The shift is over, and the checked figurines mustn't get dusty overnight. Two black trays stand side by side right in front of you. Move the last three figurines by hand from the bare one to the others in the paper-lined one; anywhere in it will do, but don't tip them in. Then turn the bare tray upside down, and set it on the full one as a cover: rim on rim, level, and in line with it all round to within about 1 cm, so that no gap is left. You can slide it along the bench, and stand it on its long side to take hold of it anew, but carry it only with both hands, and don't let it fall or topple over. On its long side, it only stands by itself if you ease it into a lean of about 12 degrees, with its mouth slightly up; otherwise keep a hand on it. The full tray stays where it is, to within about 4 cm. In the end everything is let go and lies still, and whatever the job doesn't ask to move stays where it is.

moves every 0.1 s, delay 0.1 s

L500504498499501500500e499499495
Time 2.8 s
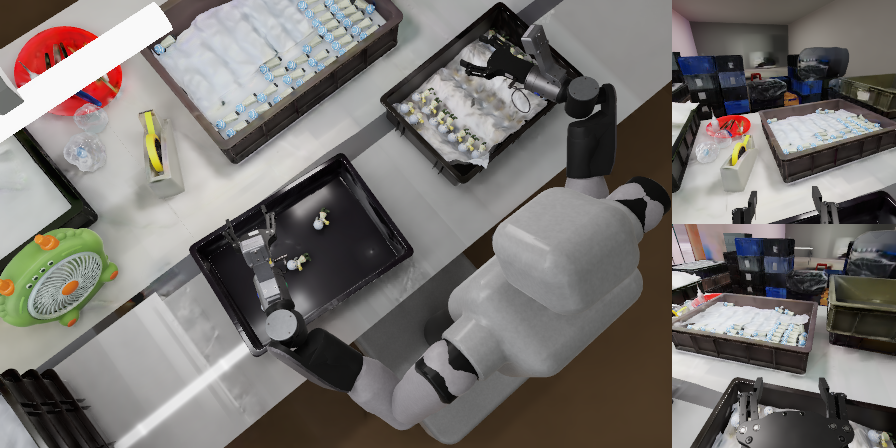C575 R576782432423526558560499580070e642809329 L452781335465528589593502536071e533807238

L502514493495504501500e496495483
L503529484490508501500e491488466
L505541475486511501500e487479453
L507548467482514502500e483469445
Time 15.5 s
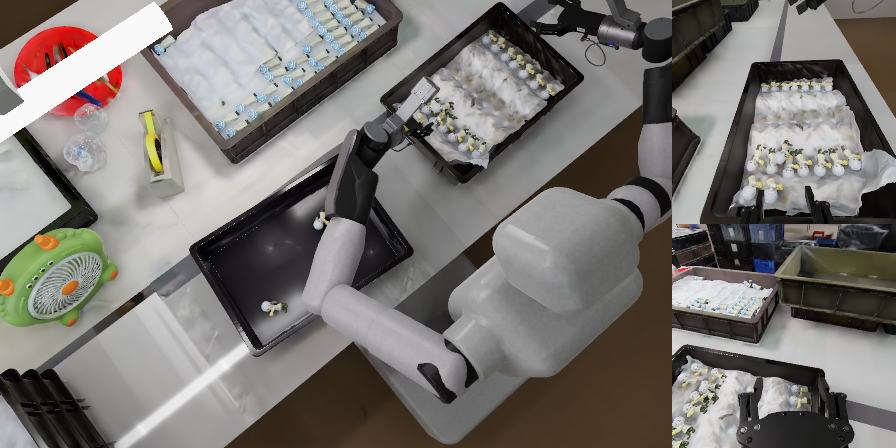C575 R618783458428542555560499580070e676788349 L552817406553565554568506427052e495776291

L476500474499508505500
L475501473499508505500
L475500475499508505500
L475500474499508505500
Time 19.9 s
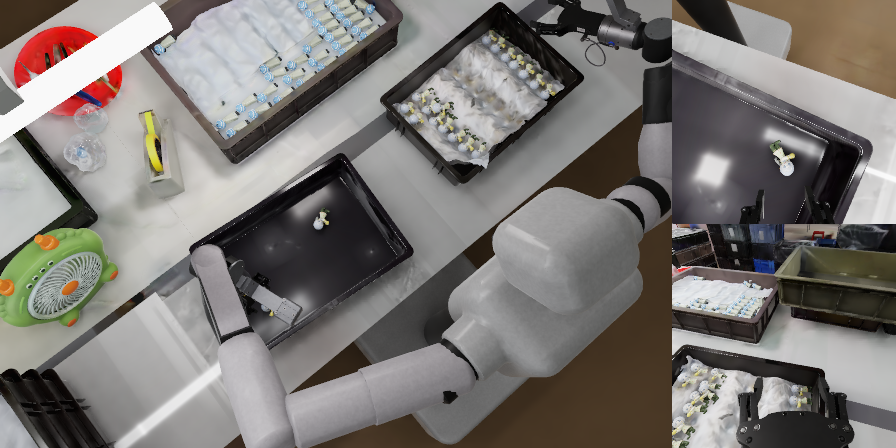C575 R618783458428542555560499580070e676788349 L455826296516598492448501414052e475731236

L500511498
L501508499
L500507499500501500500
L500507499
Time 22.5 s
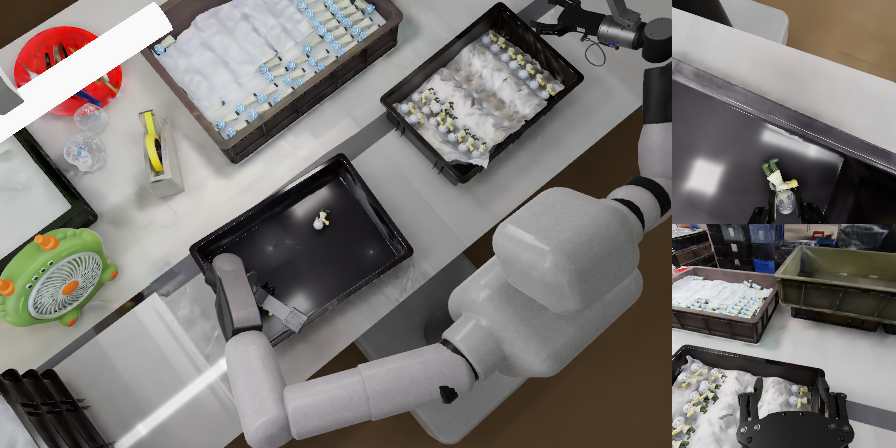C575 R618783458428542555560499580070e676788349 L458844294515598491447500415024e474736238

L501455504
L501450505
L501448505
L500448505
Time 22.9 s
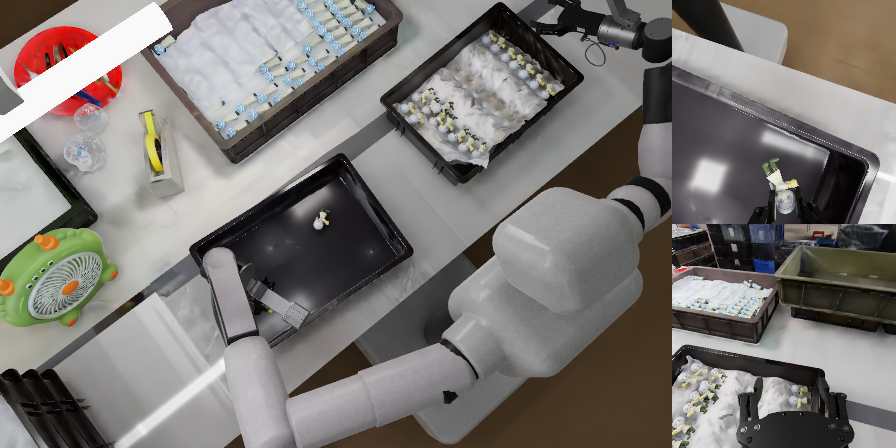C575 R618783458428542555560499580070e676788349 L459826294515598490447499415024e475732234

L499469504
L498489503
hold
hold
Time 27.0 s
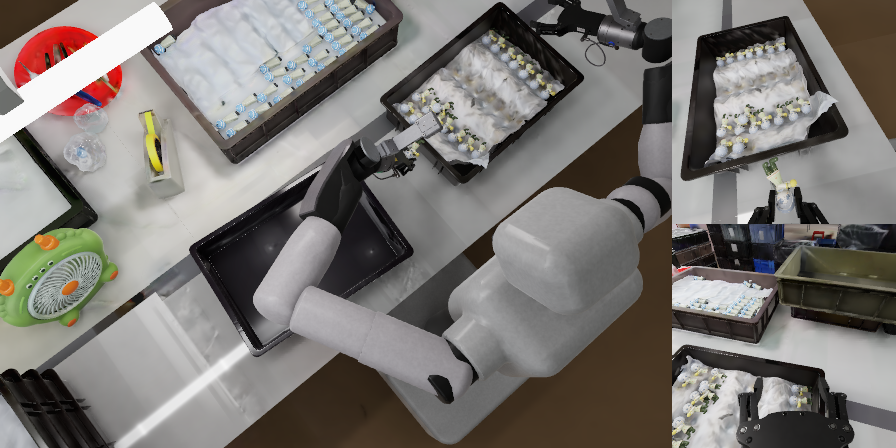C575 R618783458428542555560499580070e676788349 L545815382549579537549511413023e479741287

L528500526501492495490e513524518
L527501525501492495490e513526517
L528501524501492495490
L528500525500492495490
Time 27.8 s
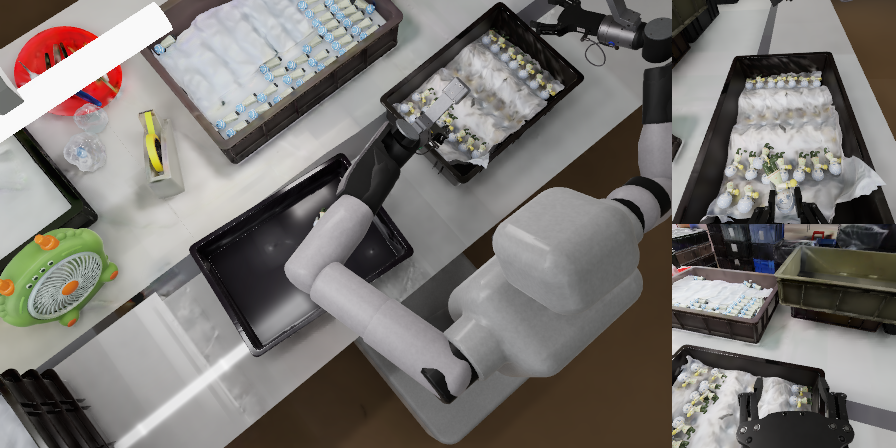C575 R618783458428542555560499580070e676788349 L566816403547572551569506428023e492756301

L523517520500492495490
L520525517501492494490
L515528514500492495490
L513529510500494496490
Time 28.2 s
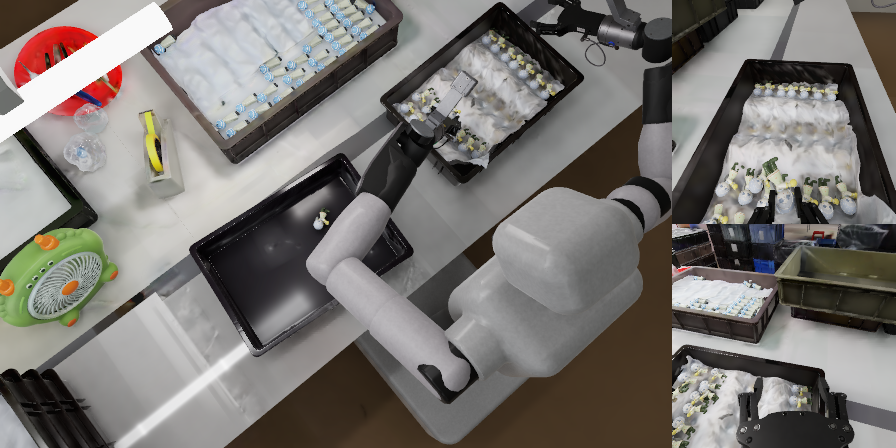C575 R618783458428542555560499580070e676788349 L573823411545568557577502436023e501766305

L510530508500495497490
L504526503
L502518500
L501509500
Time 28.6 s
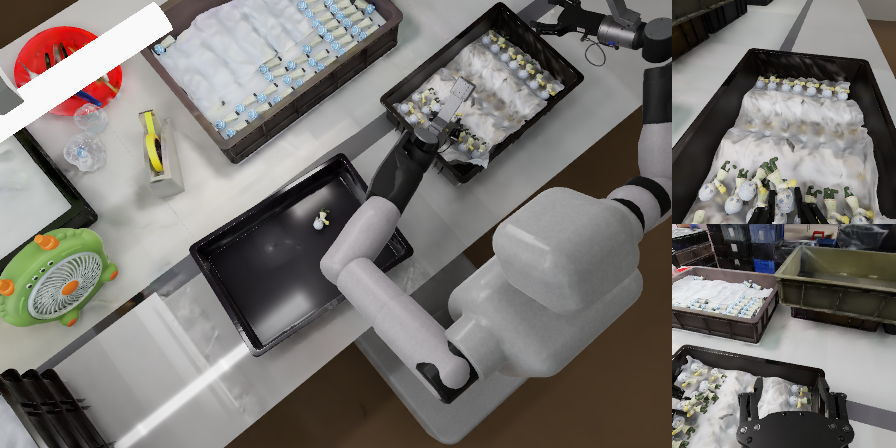C575 R618783458428542555560499580070e676788349 L576833414544567560581500441023e506772306

L502506500
L502503500500501500519
L501502500500501500519
L500501500500500500516e502505498
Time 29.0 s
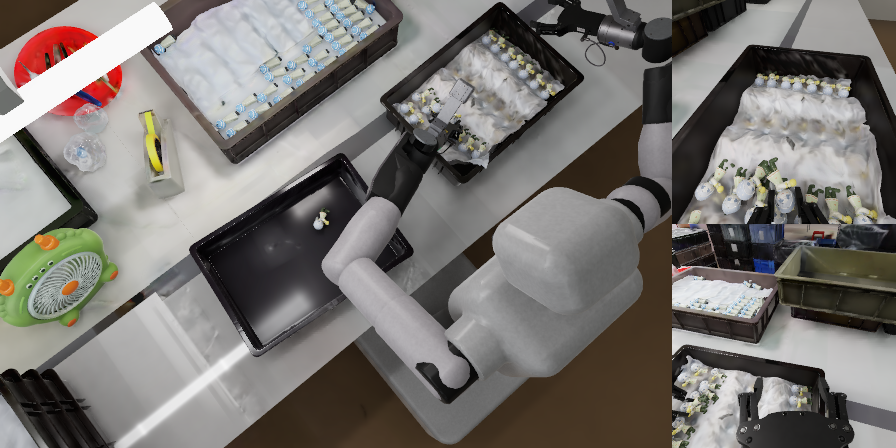C575 R618783458428542555560499580070e676788349 L576835414545567559580499440038e507773306

Le502505498
L502500499
hold
hold
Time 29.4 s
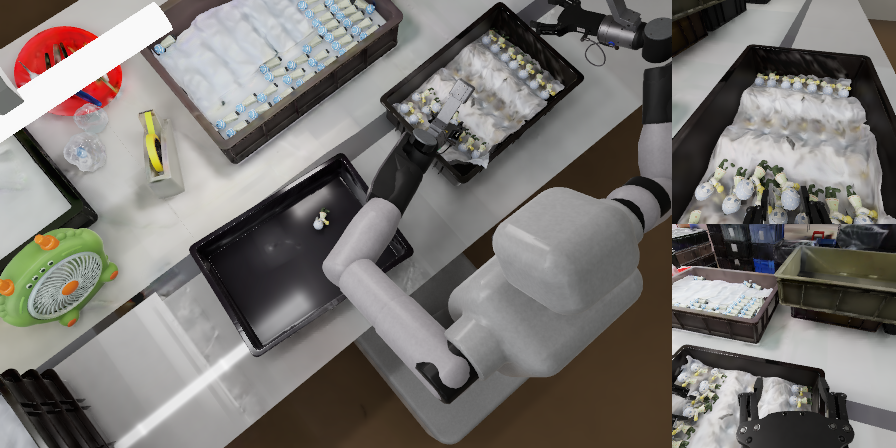C575 R618783458428542555560499580070e676788349 L576835414545567559580499440041e507773306

L498484499
L497468498
L495453499
L493448498
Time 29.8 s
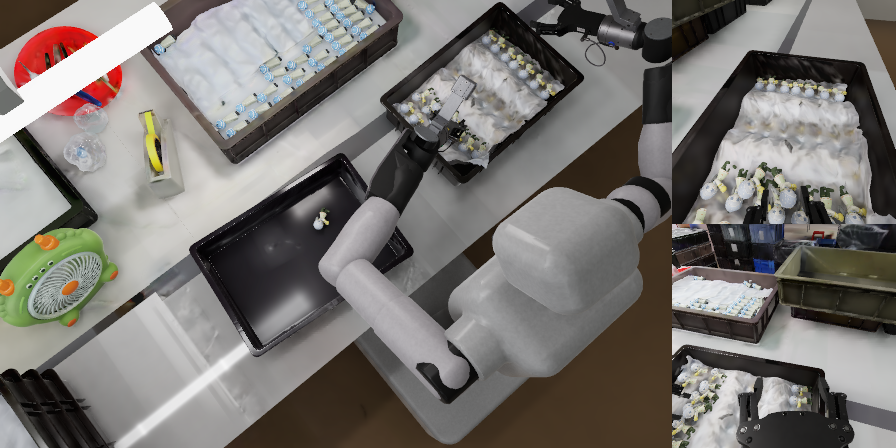C575 R618783458428542555560499580070e676788349 L576828413545568559580499440041e505772305

L495467499
L497486501e498501498
Le501505498
hold
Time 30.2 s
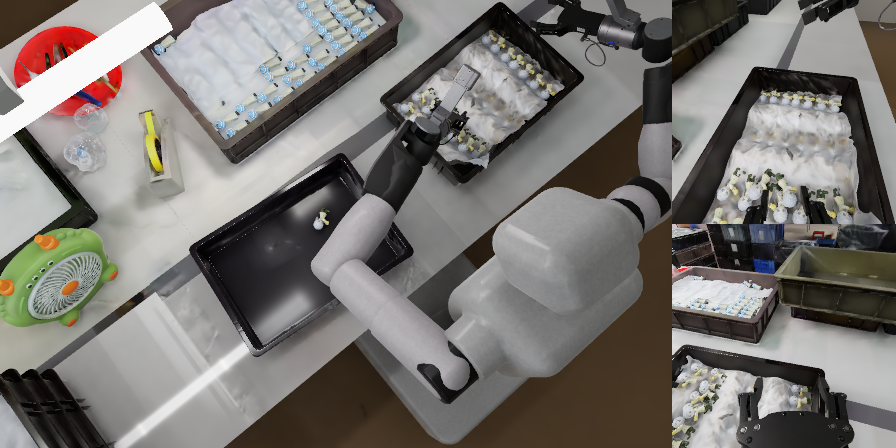C575 R618783458428542555560499580070e676788349 L574817412544567560580500440041e502769305

hold
hold
hold
L489500492500501500513
L479500483499502501513
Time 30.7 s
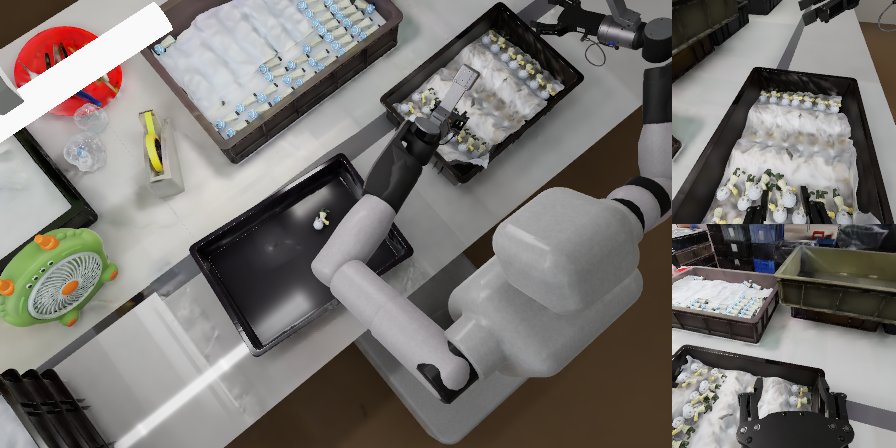C575 R618783458428542555560499580070e676788349 L574817412545567559580499440043e501769304

L470500480499501501508
L470499479500502501500
L470500479500502502500
L470499479500502502500
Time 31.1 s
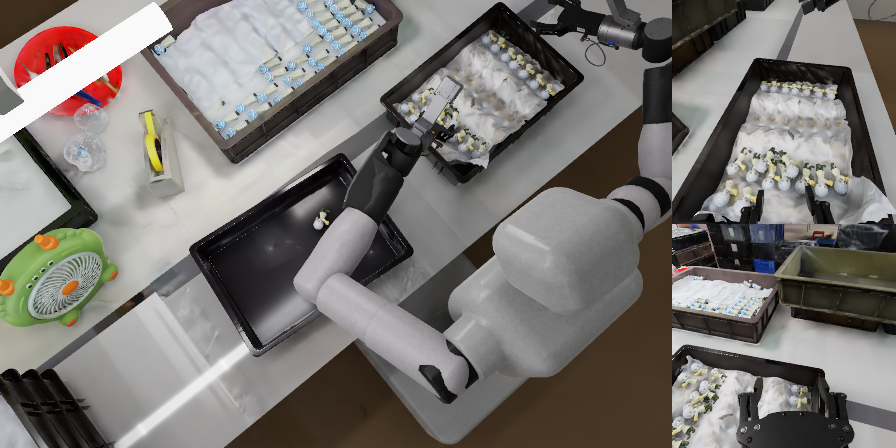C575 R618783458428542555560499580070e676788349 L564817403546568557578499438053e493768296

L470499479500502501500e482498474
L469499479499502501500e483498473
L470500478
L471499479500502501500
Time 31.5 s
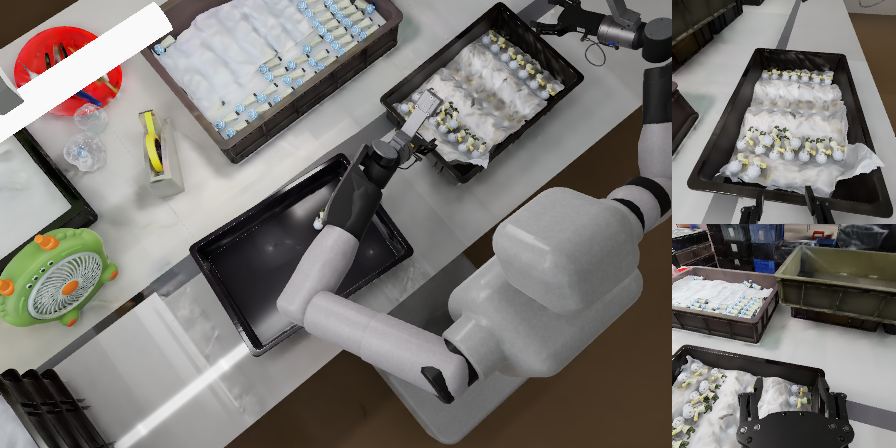C575 R618783458428542555560499580070e676788349 L551817393547569554576499435053e484765284

L470499479
L469499479499502502500
L469499478
L469498480500502501500e491494474
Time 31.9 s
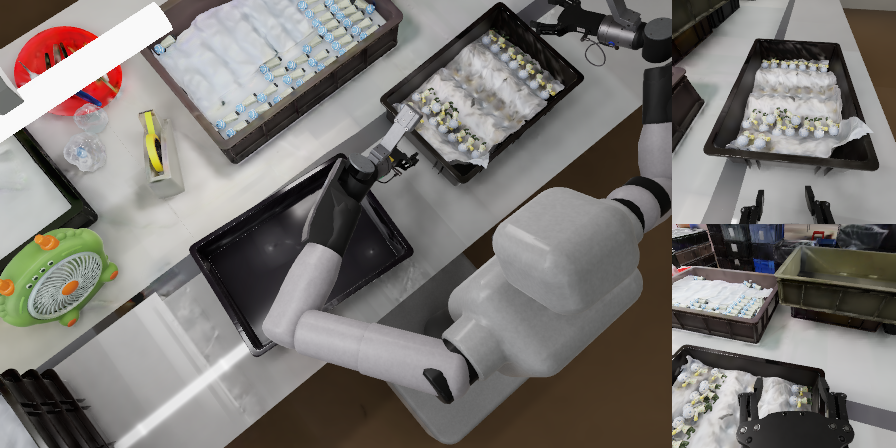C575 R618783458428542555560499580070e676788349 L541817385548570552574500433053e479762275

L470500479500502501500e492496474
L470499479499501501500
L471499478499502501500
L470499479
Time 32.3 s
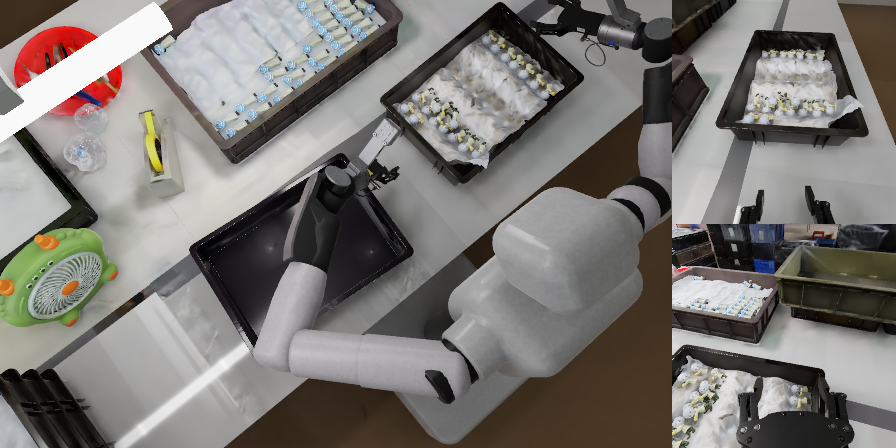C575 R618783458428542555560499580070e676788349 L529816377549571550572500430053e476759265

L469500479500502501500
L470500479499502501500
L469499480499501502500
L468499479499501502500e500497478
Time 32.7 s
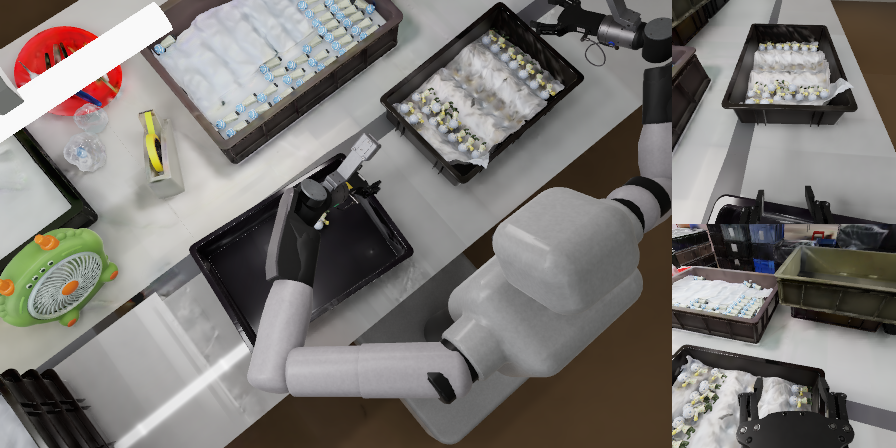C575 R618783458428542555560499580070e676788349 L518816368550572548569500428053e474755256

L468499479500502501500e501499479
L469500479500501500500
L469501478499501501500
L469500479499501501500
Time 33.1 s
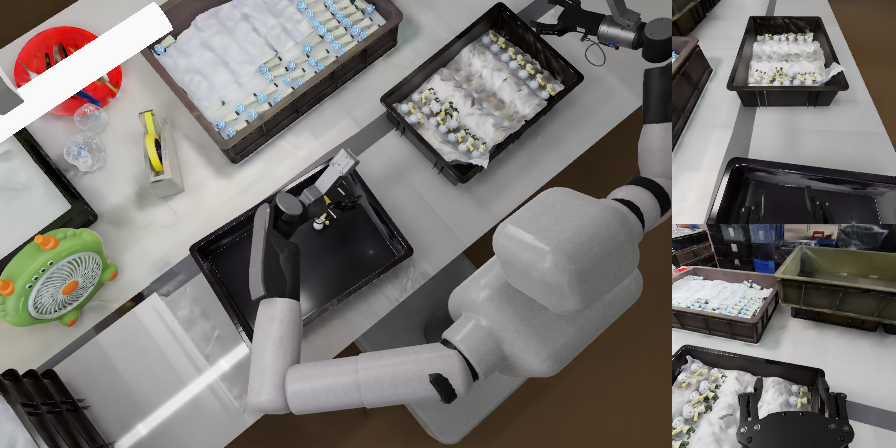C575 R618783458428542555560499580070e676788349 L506816359551573545567500425053e474753248

L469499480499501501500
L468500479499502502500
L468500479
L468499479500501501500
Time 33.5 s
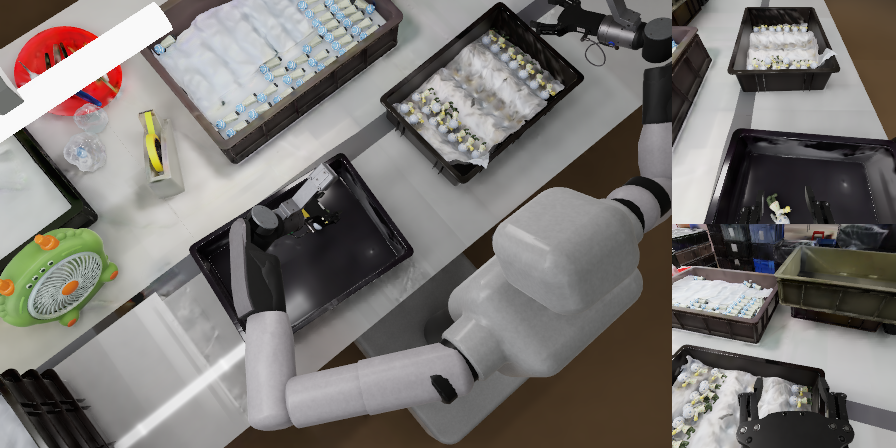C575 R618783458428542555560499580070e676788349 L493816349551575542564500423053e474750242

L469501478499502501500
L469502479
L473512483499501501500
L477521485499501502500
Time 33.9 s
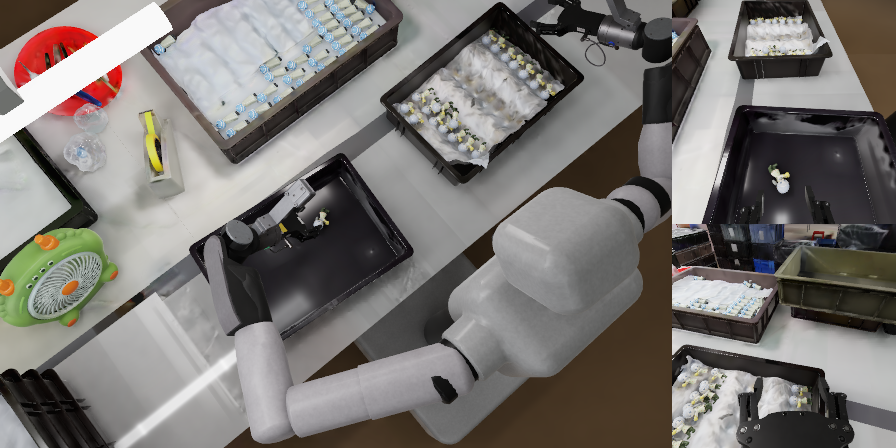C575 R618783458428542555560499580070e676788349 L483817341552575541562500421053e475749239

L492528493499502501500
L503527500
L507523504499502500500
L504513502
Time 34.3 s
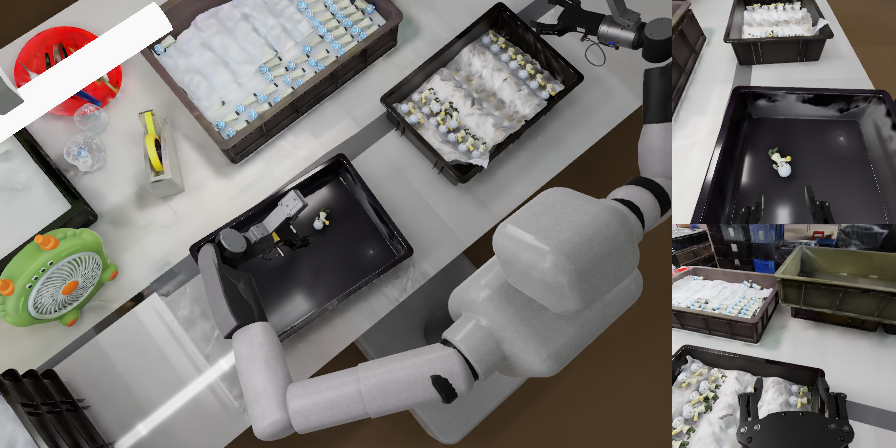C575 R618783458428542555560499580070e676788349 L480826339552576539560500420053e475751241

L504510503
L504511503
L505511502
L504509502
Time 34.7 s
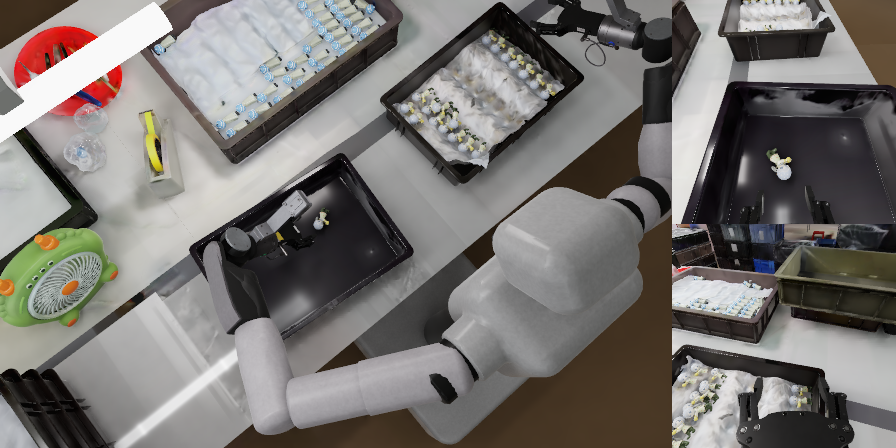C575 R618783458428542555560499580070e676788349 L482830340552577538560500420053e475753243

L503508502
L503508502
L503508502
L503507502
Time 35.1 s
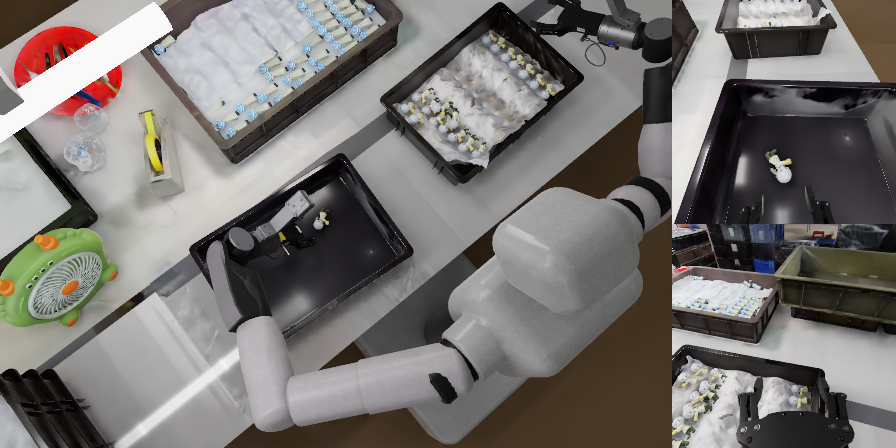C575 R618783458428542555560499580070e676788349 L483833341552577538560500420053e475754244

L502506501
L501503501
hold
hold
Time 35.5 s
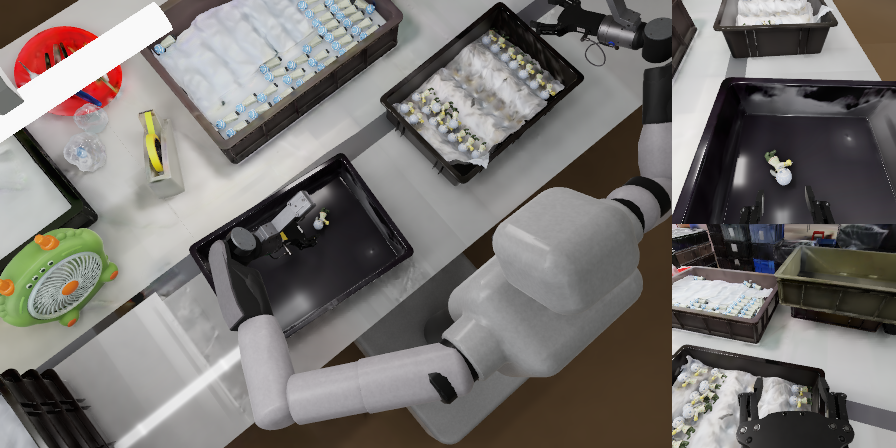C575 R618783458428542555560499580070e676788349 L483834341552577538560500420053e475755244

hold
L504508503500498500500
L509514506500496500500
L515519506499497500500
L516519508500498499500
L513516507
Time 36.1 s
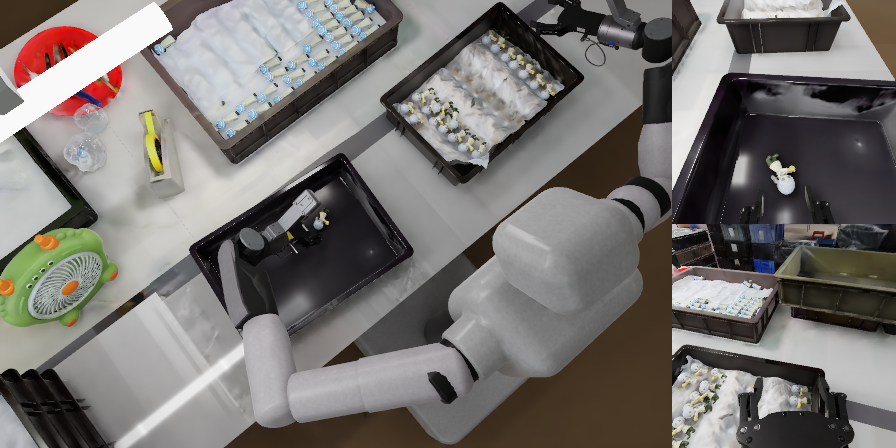C575 R618783458428542555560499580070e676788349 L486840344549577541563500423053e475757245

L509513505
L504506502500500500460
L502502500500500500460
L501500500500500500460
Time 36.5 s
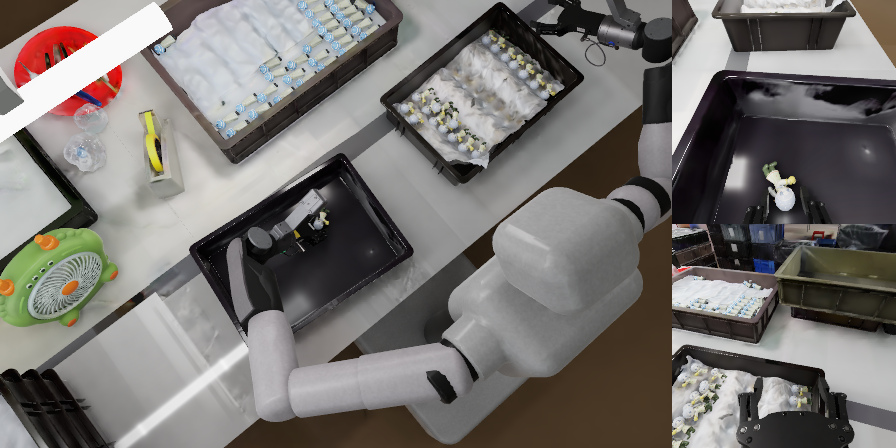C575 R618783458428542555560499580070e676788349 L489844346550576541564500423032e476759247

L500501500499500500477
L500501499499500500478
L500500499500500500478
L501484500
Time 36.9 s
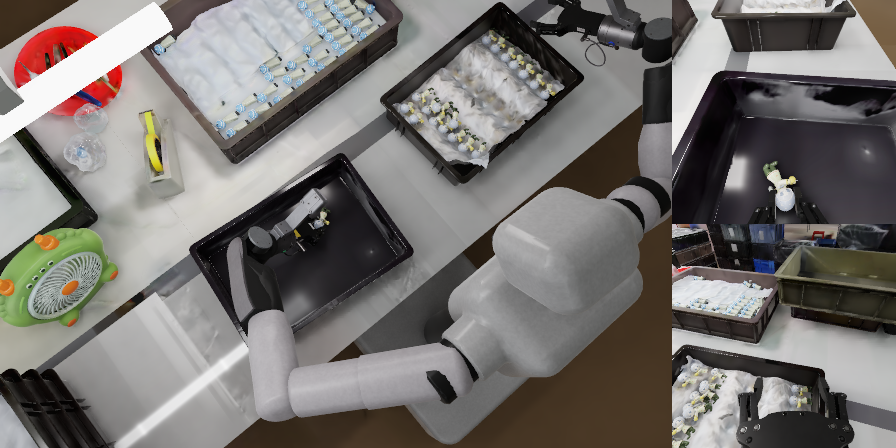C575 R618783458428542555560499580070e676788349 L489844346550576541564500423023e476758247

L502468501
L502453505
L502448505
L502446505
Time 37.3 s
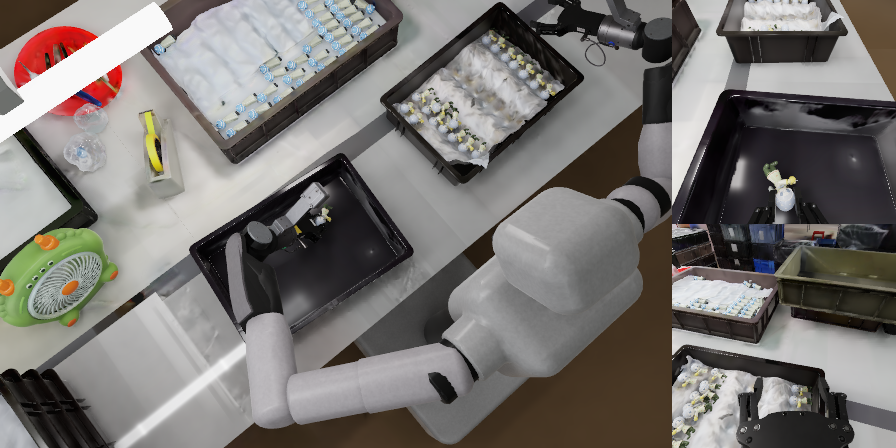C575 R618783458428542555560499580070e676788349 L491829346550577540564498423023e475754243

L502446505e499490491
L501466505e500496495
L500486504
L500498500
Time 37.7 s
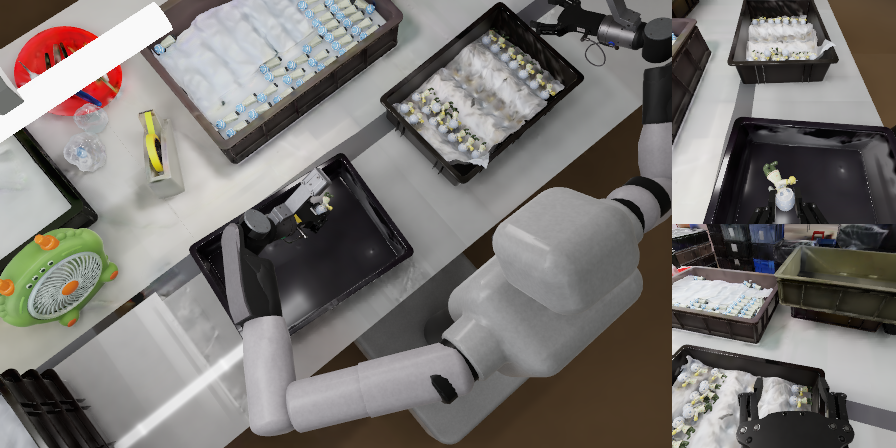C575 R618783458428542555560499580070e676788349 L492816347550576541564500423023e475751241

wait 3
L510499507
L521499513501499499490
L531498518502499498490
L533500518502499498490
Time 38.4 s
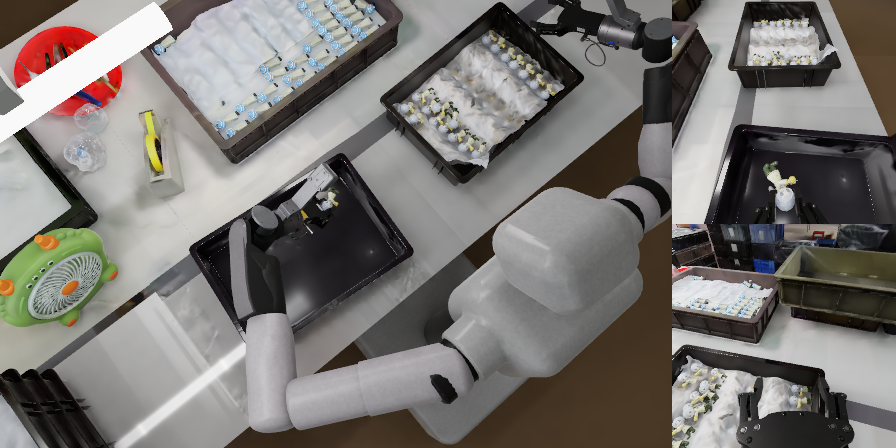C575 R618783458428542555560499580070e676788349 L496816351549576542565500424023e475752243

L533500518502499498490
L533500518502499497490
L534500518502499497490
L533501518502499498490
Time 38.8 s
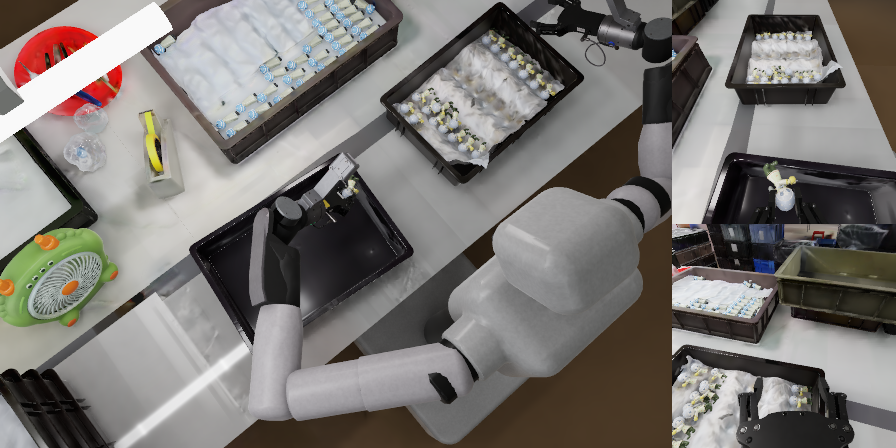C575 R618783458428542555560499580070e676788349 L509815358550573546567500426023e475755247

L534500518502499498490e504518514
L534500518502499498490e505520515
L535499519503499497490
L534500519502499497490
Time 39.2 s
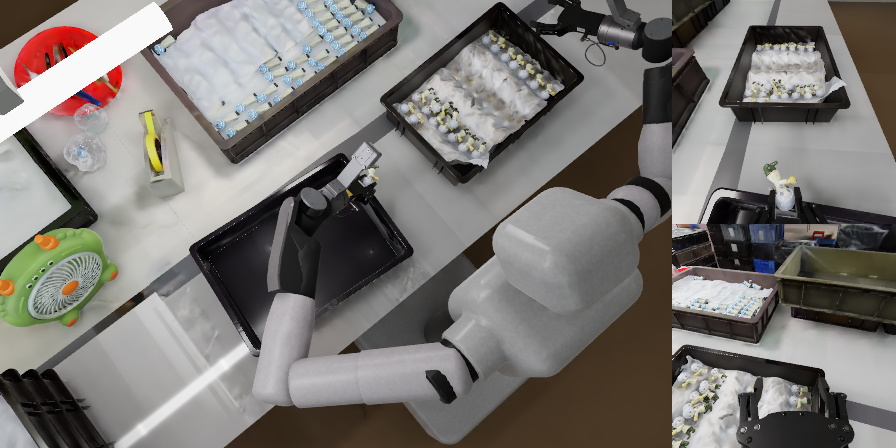C575 R618783458428542555560499580070e676788349 L523815367551570550569501428023e476761253

L534500518502499497490
L534499518502499498490
L535500518502499498490
L535499519502499497490e512522520
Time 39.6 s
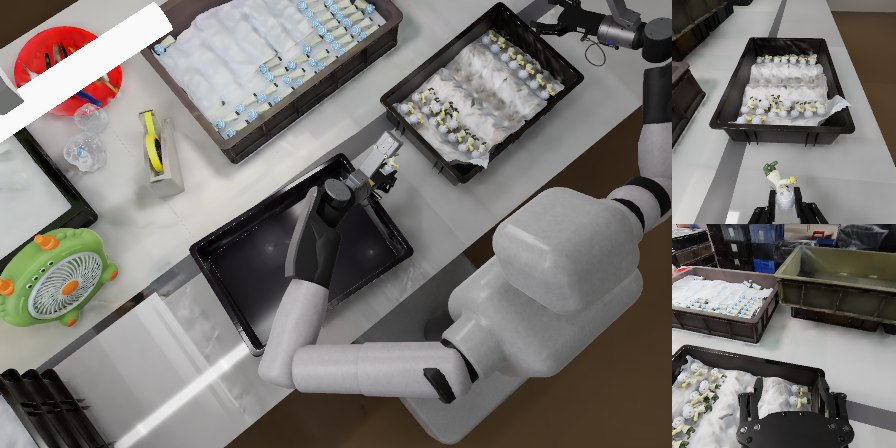C575 R618783458428542555560499580070e676788349 L533815373551568553571501430023e478766260

L534500518502499497490e514523519
L534499519502499497490
L534500518502499497490
L533499518502498497490
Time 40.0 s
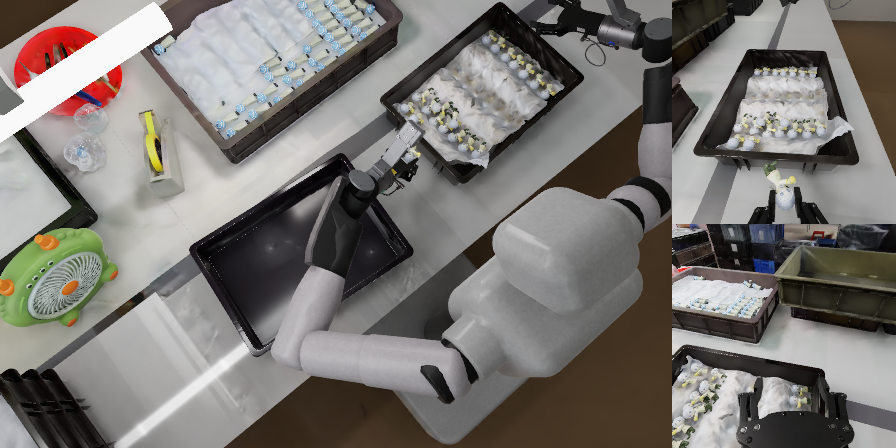C575 R618783458428542555560499580070e676788349 L546815381552565556572501431023e483774268

L533500518502498498490
L534500519502499498490
L533500519502499497490
L533501518502498497490e524519519
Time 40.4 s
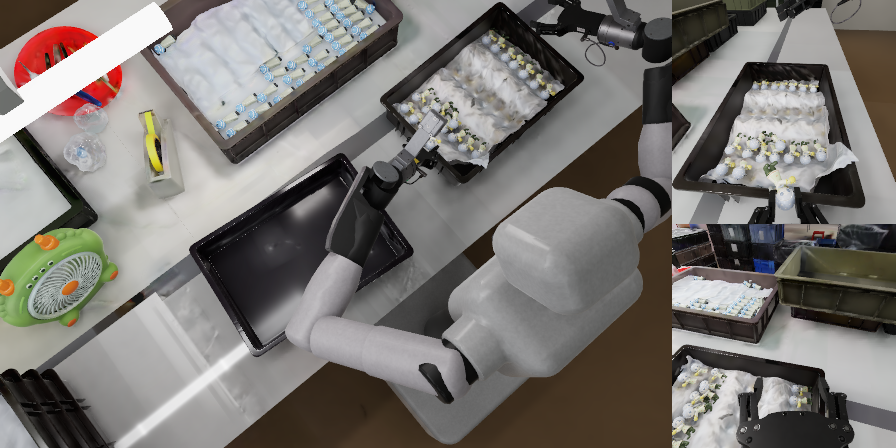C575 R618783458428542555560499580070e676788349 L559815389552561559574501433023e490780276

L534502518502498498490e526519519
L535500518501499497490
L533500518501499497490
L533500519502498498490
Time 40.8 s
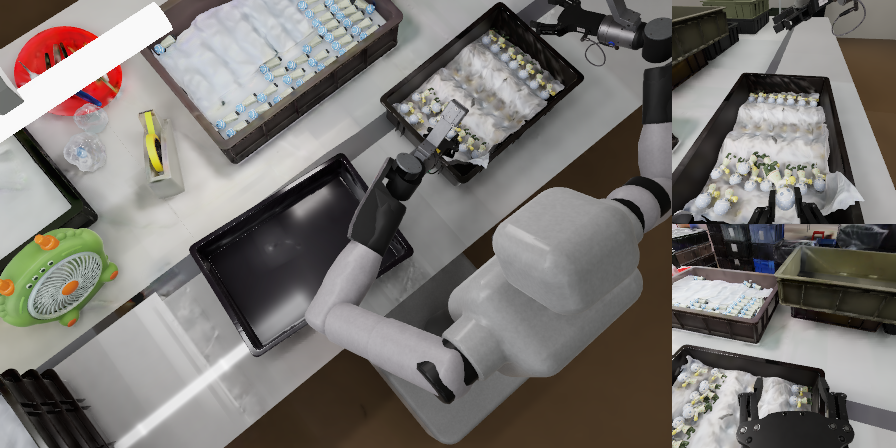C575 R618783458428542555560499580070e676788349 L572815396552558562576501435023e499786284

L534501518502498498490
L534504518502499497490
L532507518502499497490
L531509517501498498490
